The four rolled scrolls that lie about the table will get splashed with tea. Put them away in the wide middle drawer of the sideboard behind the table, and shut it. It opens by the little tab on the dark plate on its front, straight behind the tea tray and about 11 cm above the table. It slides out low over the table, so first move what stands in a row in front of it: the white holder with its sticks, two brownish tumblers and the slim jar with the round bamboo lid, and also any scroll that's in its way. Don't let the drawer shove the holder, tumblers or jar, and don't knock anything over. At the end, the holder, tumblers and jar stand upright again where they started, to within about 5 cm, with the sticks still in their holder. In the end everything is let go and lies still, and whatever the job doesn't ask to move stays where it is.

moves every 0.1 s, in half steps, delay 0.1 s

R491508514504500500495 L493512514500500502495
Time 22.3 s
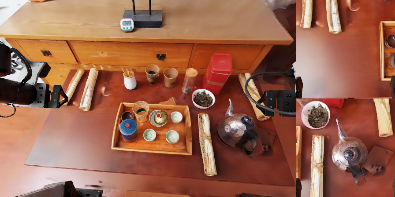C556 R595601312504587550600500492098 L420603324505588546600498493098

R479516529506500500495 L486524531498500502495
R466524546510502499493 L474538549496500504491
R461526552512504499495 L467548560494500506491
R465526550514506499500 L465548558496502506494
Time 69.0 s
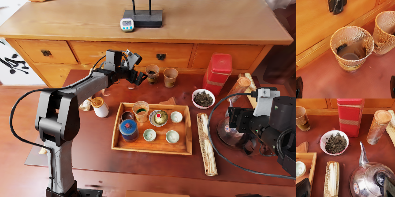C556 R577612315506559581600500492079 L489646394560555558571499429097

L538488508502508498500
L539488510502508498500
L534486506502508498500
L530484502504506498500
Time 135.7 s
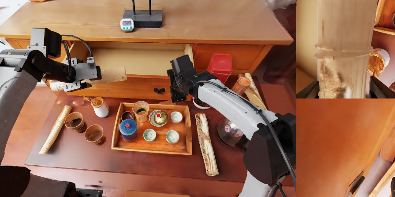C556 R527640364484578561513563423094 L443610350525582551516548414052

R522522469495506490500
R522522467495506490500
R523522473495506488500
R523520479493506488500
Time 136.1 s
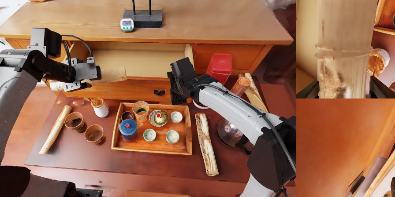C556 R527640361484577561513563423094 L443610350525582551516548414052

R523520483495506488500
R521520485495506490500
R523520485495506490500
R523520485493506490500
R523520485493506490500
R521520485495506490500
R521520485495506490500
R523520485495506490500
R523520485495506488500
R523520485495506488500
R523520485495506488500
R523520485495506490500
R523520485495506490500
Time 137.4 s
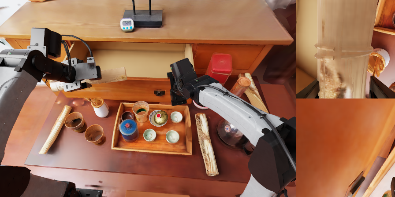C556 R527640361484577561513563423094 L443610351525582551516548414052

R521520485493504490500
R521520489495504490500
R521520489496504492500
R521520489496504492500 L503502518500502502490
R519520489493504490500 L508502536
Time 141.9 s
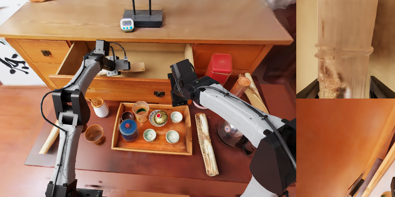C556 R528641360486578561513563423094 L458660414529578556508556418052

R514518493496502494500 L500510496498500500523
R512518493496502494500 L500512494496500500514
R512518491494502494500 L499516490
R512518491496502494500 L499516490
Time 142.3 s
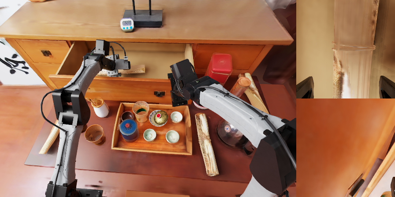C556 R528641360486578561513563423094 L458660415529577557508558419073

R512518491496502494500 L499514490
R512518491496502494500 L499516490
R514518493496502494500 L499516490
R514518493494502494500 L499516490
R514518491494502494500 L499516490
R512518491496502494500 L499516490
R512518491496502494500 L497516490
R512518491496502494500 L499516490
R512518491496502494500 L499516490
R514518491494502494500 L499516490
R514518491494502494500 L499516490
R512518491496502494500 L499514490
R512518491496502494500 L499514490
R512518491496502494500 L498514492
R514518491496502494500 L498514492
R514518491496502494500 L500514492
R514518493496502494500 L500512494
R512518493494502494500 L500512494
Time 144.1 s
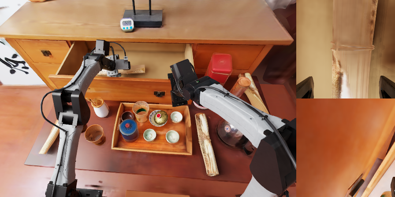C556 R528641360486578561513563423094 L458660415529577557508557418073

R512518493496502494500 L498512494
R512516493496502494500 L500512494
R512518493496502494500 L500512494
R512518493496502494500 L500514494
R512518493496502494500 L498512494
R512518493496502494500 L498512494
R512518493496502494500 L500514494
R512518493496502494500 L500512494
R512500503496502494500 L491494484
R515482515496502494500 L487476475
R511438515496500492500 L472436467498494496500
R507400524 L460384468504488494500
R508378500510494495494 L453334474511480487515
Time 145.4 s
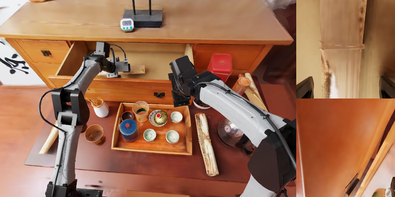C556 R529638357490583554516555418094 L458661411529580553508553416073

R502402506516494499494 L455360486511482489515
R505406480514492497500 L445368487509478488507
R506406460516488495500 L443390483505478486500
R509400445518484493500 L443388479505476484500
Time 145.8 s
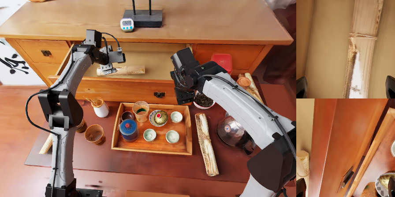C556 R531633353493586550520550416088 L454644409528577558516556418088

R507408434520480493500 L441370477509476484500
R506440454514484493500 L455382482511482487500
R510468453509482490500 L453388474509480488500
R513484447507478486500 L448398461505478486500
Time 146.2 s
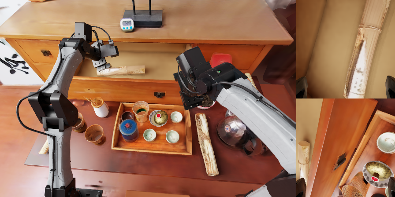C556 R533622343492585552528552419088 L448633406527576559527553420088

R517484433505474482500 L439398451501476484500
R512470455509480490500 L448416459501480488500
R512472465511478489500 L446432453497480488500
R516486461509476488500 L445446443493478486500
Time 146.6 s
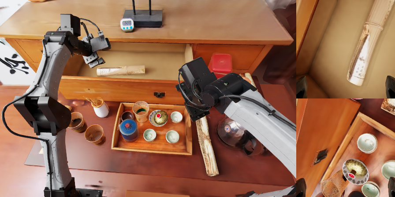C556 R537624331494587549541547422088 L442621401526574562538551423088

R518494453507472484500 L436448429491476484500
R510484469509478490500 L447452445495480486500
R511486473509476490500 L447458439493480486500
R514496469507474488500 L446472429487478487500
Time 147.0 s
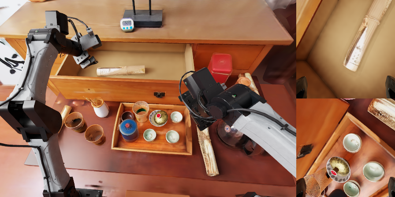C556 R540626323496588547552542426088 L435615393525574562548546425088

R518502461505470486500 L438480417481476485500
R509490476507476490500 L449476439489480489500
R509492478507476490500 L451480438489480489500
R513500473507474490500 L450492428485478487500
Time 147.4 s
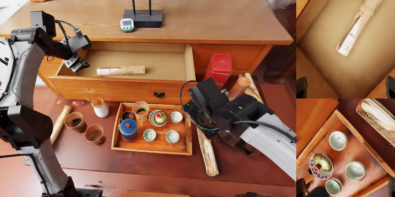C556 R543630316497590544563536432088 L428612384524578558558537427088

R518506467505470486500 L440498415481476487500
R509494482508476492500 L451492434488480491500
R507496484508474492500 L453496434490480491500
R511504477505472490500 L454508428485480489500
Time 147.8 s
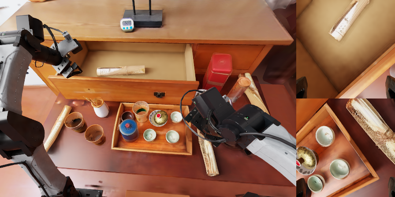C556 R547633310498591542573530439088 L421613375523581553566527430088

R516510469505468488500 L444518417479476487500
R507498482508474494500 L455508438486480491500
R507500484506474494500 L457512440488480493500
R507504482506472492500 L456522432484480491500
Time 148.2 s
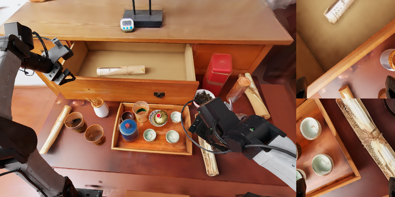C556 R551637304500592540582523447088 L414616366522585548574518435088

R513512473503468490500 L446530421480476491500
R505502484506474494500 L459518438486480493500
R505502484506472494500 L461522440488480493500
R507510480504470492500 L461530436484480493500
